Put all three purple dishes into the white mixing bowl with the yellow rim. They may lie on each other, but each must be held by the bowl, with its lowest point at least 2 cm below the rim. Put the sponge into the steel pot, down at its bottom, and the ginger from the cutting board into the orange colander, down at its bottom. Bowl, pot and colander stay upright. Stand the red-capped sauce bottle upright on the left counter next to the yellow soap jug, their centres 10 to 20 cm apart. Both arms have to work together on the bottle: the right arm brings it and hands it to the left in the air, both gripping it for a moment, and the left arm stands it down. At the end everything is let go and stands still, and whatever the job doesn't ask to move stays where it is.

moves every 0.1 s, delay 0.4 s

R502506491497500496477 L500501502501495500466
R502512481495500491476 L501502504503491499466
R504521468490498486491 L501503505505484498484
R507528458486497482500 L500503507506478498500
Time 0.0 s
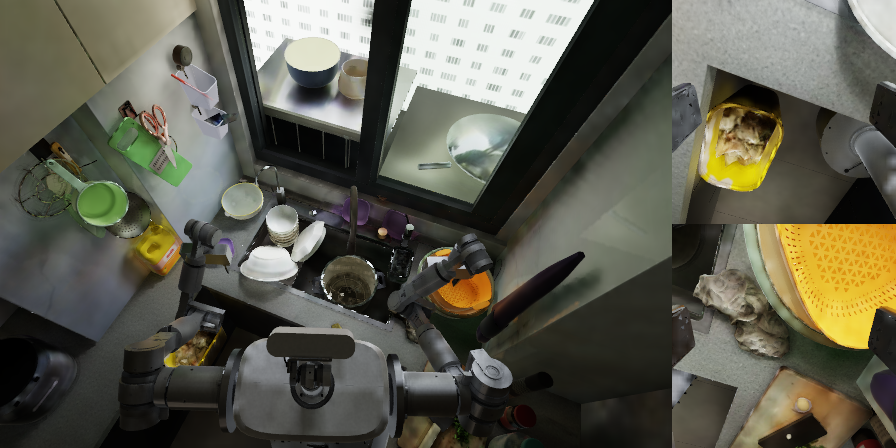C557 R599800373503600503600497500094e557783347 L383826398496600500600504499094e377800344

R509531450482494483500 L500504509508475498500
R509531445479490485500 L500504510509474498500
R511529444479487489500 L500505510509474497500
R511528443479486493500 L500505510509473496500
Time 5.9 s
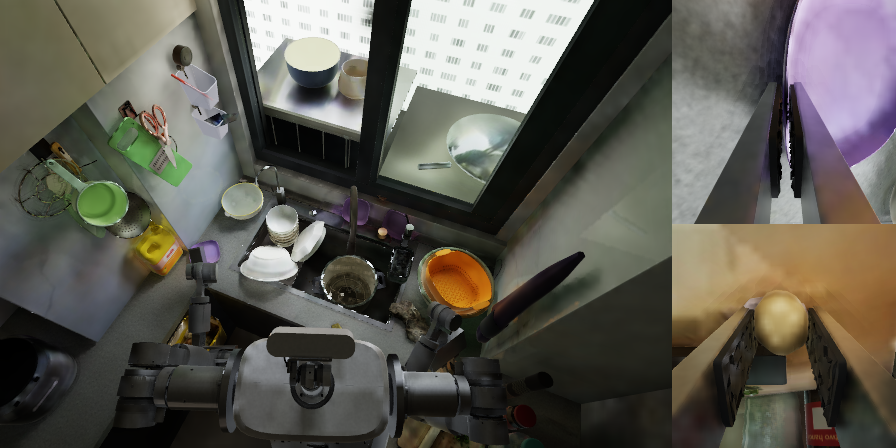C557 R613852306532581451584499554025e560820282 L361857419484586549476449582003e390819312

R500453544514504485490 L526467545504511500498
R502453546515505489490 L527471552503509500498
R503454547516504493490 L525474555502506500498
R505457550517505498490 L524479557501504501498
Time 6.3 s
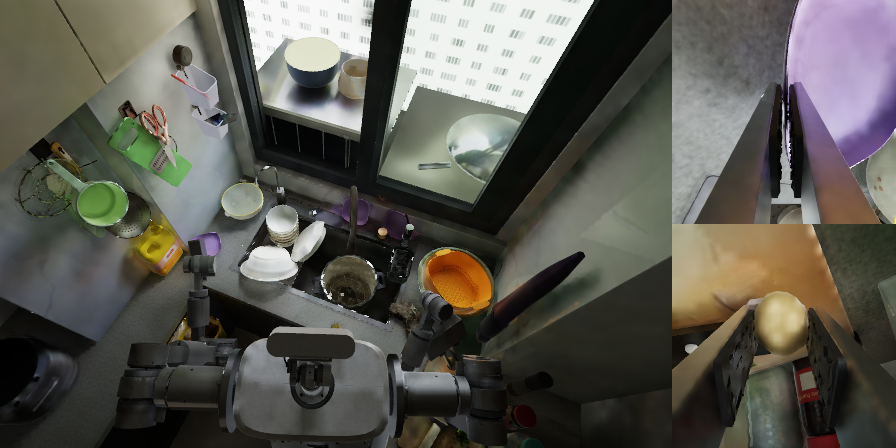C557 R613837318545578457584479550025e559818293 L367844428489584553483446582003e390815320

R506460552518505502490 L524483559
R509468556518504507490 L523487560501502500498
R511474559518504511490 L522491561e499459543
R515487561517505517490 L519500555499503500498
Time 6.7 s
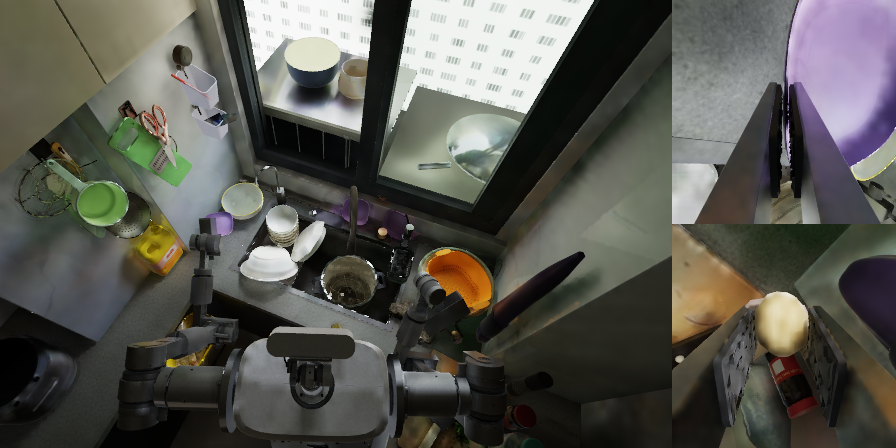C557 R614818338552581472583459536025e560811313 L379834450495583556492444582003e390805337

R517499562515504522490 L517506550499505500498
R516511555509503524490 L511507536499504500498
R514518548505502524490e522470532 L508506523499504500498
R510516533502502518490e517478522 L503503511
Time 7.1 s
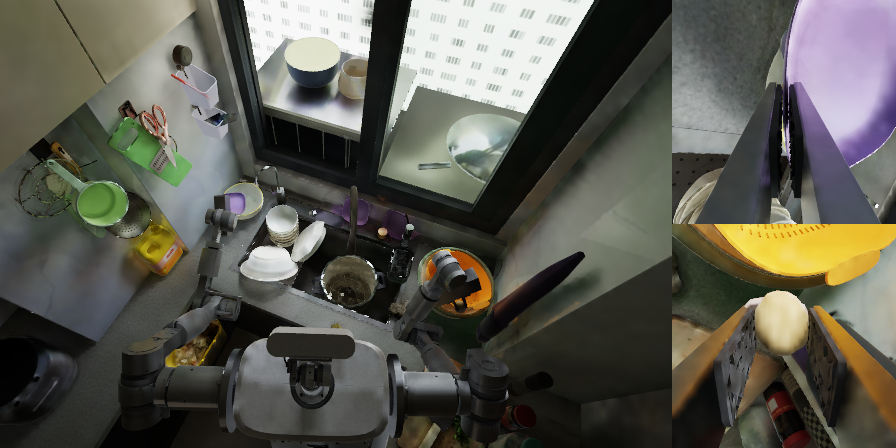C557 R620808362537593492592466520025e566798335 L389832474496583556495444583003e391791353

R506512521501501512490 L500499504
R503506510500500506490
R501501503
hold
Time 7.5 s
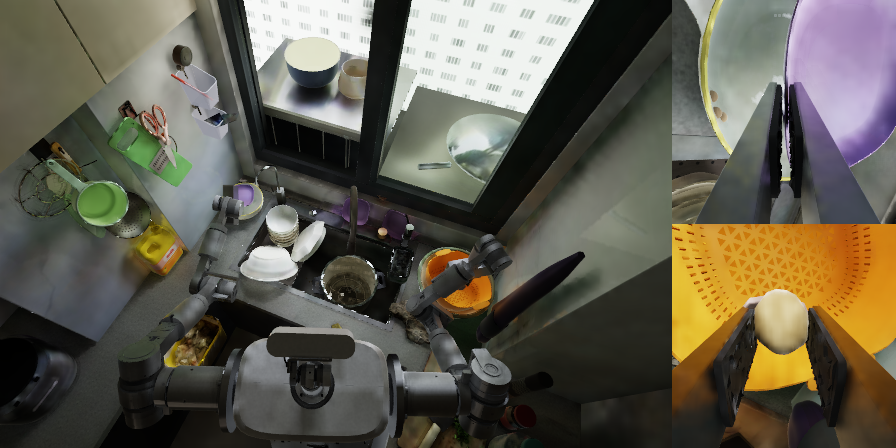C557 R625813380508600500599492515025e574788348 L393836484499584555499445584003e391779362

hold
hold
R502507506498500499490 L500508501
R504514512496500499490 L500517503
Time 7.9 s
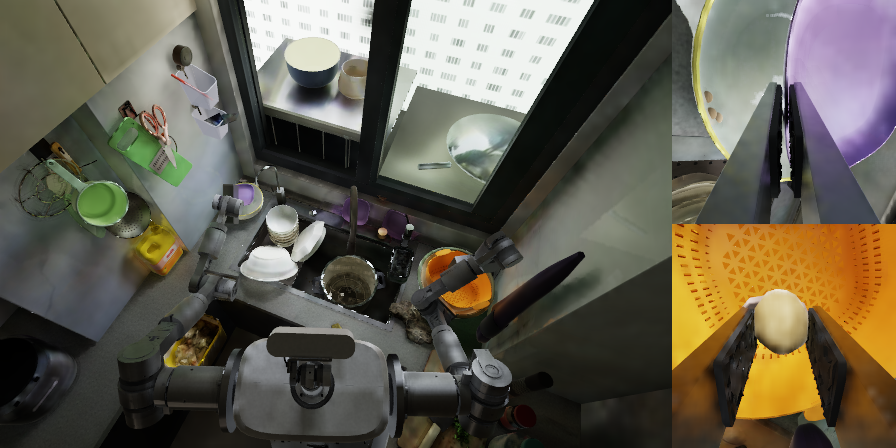C557 R627816384500600501599500514025e578784351 L393835485499584555499445584003e391778363

R506523520493500499490 L501523504
R507531527491500498490 L501526505
R507533526491500498490 L500521504
R507533524493500499490 L500515502
R507532519496499500490e518499502 L500512501
R506531514e517503499 L500511501
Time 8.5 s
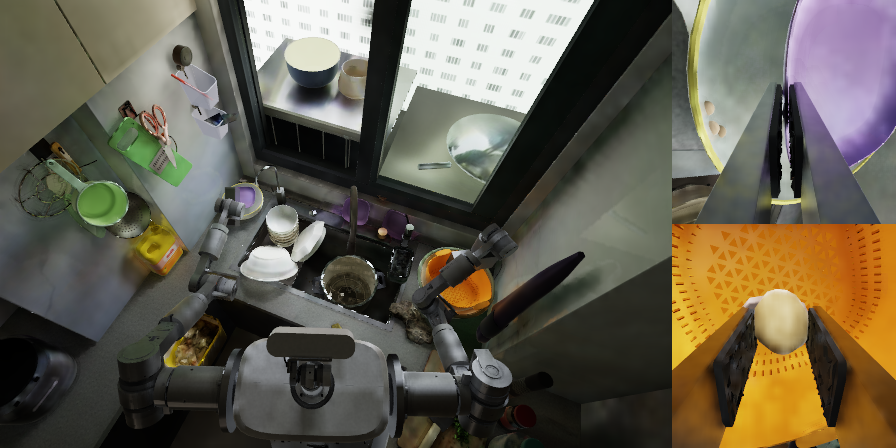C557 R628824390502600492599500514025e579783352 L393843486499584555499445584003e391778363

R505525508 L500506501500499500514
R502519505 L501501500500500500511
R501515503
R500513501
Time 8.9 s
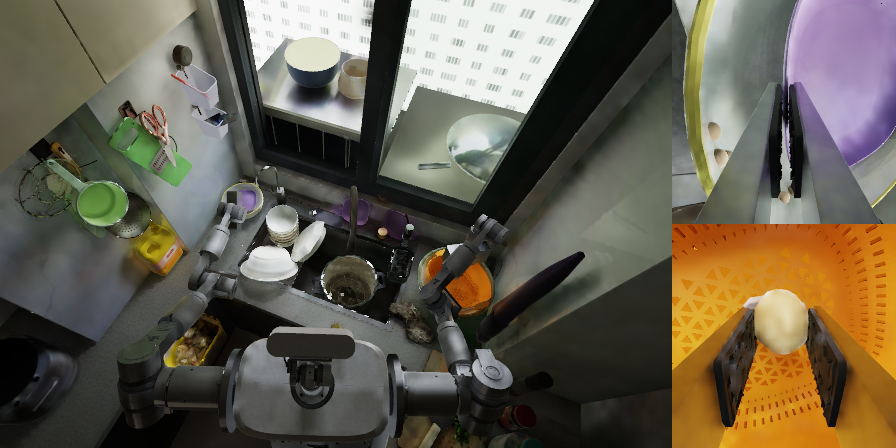C557 R631837400502599484599500514025e584781354 L393850487499584555499445584003e391776364

R500507500500500500518
R501502500500500500518
R500500500500500500507
hold
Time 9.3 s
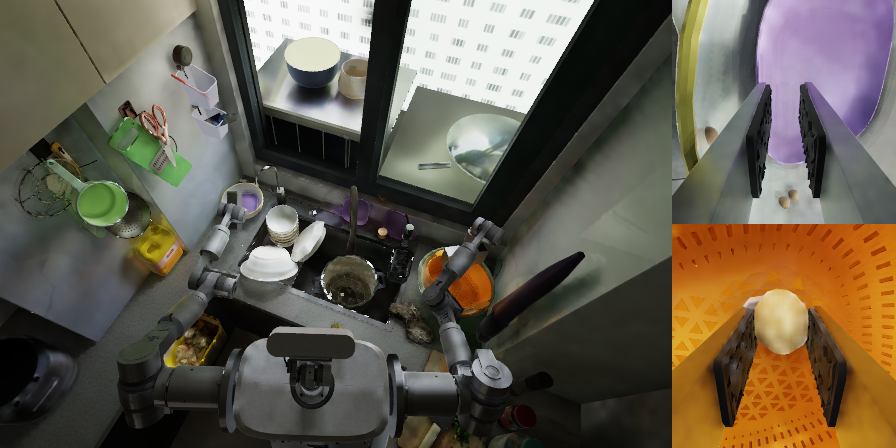C557 R632846402503599484599500515025e587782353 L393850487499584555499445584014e391776365

hold
hold
hold
hold
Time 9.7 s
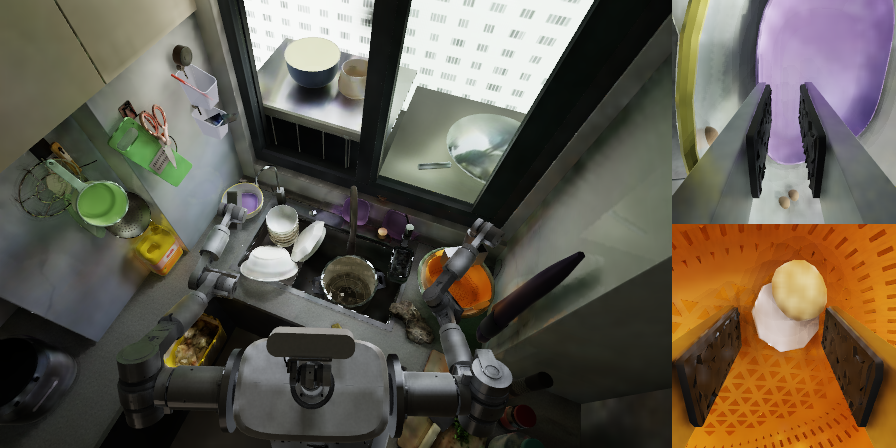C557 R632846402503599484599500515042e587782353 L393850487499584555499445584014e391776364

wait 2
R500489498 L500492496
R499477497 L500483493
R497463491 L500477488
R494454486 L500472486
R490450476498500496540 L500468485
R487448467496499493540 L500463485
R481454458492496486525e479513490 L500462486
